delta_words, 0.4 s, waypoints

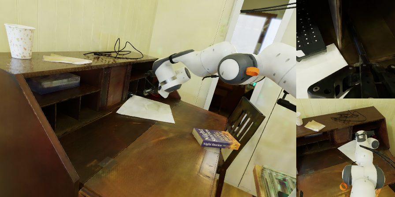R 44 393 1163, -60 64 48, 63 0 78, 0. Camera 410, 6 34 94, 98 -19 0

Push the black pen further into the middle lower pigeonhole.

R left 20 down 5 away 13 tipaway 1
